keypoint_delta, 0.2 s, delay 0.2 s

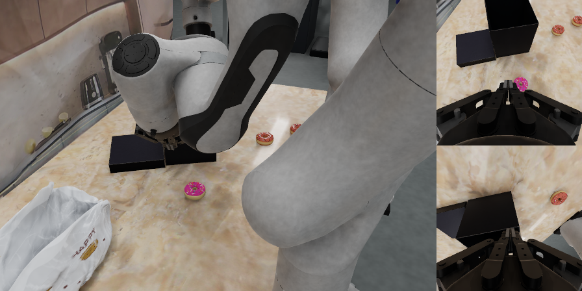R -49 447 1047, 8 83 -56, 99 -11 -3, 1. L -105 443 687, 3 81 58, 100 1 -6, 1. Camera 631, 0 55 84, 100 0 0

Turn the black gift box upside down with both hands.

R474545527507474468498477471 L520534552482496505491496502
